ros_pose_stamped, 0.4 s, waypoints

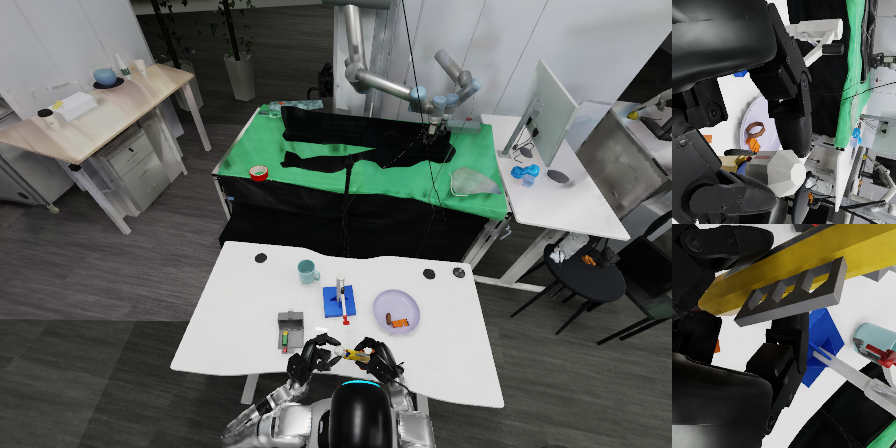R 220 -23 148, 1 91 -42, 99 6 16, 27, tips -10 67 131, -8 103 129, -48 45 62. L 202 41 250, 11 -99 10, -99 -12 -10, 27, tips 5 -71 131, 6 -102 130, -40 -46 63. Camera -86 56 1163, 66 2 -75, 5 -100 2
right_pose: {position: {x: 0.2204, y: -0.0229, z: 0.1480}, orientation: {x: -0.546, y: -0.642, z: -0.414, w: 0.344}}
right_gripper: {position: 0.0268}
right_thumb: {thumb_x: -0.0095, thumb_y: 0.0668, thumb_z: 0.1311}
right_index: {index_x: -0.0081, index_y: 0.1034, index_z: 0.1289}
right_middle: {middle_x: -0.0477, middle_y: 0.0455, middle_z: 0.0624}
left_pose: {position: {x: 0.2015, y: 0.0412, z: 0.2496}, orientation: {x: 0.479, y: -0.472, z: 0.576, w: 0.465}}
left_gripper: {position: 0.0268}
left_thumb: {thumb_x: 0.0053, thumb_y: -0.0710, thumb_z: 0.1310}
left_index: {index_x: 0.0062, index_y: -0.1023, index_z: 0.1300}
left_middle: {middle_x: -0.0401, middle_y: -0.0463, middle_z: 0.0630}

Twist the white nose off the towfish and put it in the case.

right_pose: {position: {x: 0.2629, y: -0.0766, z: 0.1397}, orientation: {x: -0.460, y: -0.794, z: -0.332, w: 0.220}}
right_gripper: {position: 0.0000}
right_thumb: {thumb_x: -0.0095, thumb_y: 0.0670, thumb_z: 0.1310}
right_index: {index_x: -0.0081, index_y: 0.1036, index_z: 0.1290}
left_pose: {position: {x: 0.2242, y: 0.0755, z: 0.2055}, orientation: {x: 0.497, y: -0.641, z: 0.478, w: 0.336}}
left_gripper: {position: 0.0000}
left_index: {index_x: 0.0062, index_y: -0.1026, index_z: 0.1300}
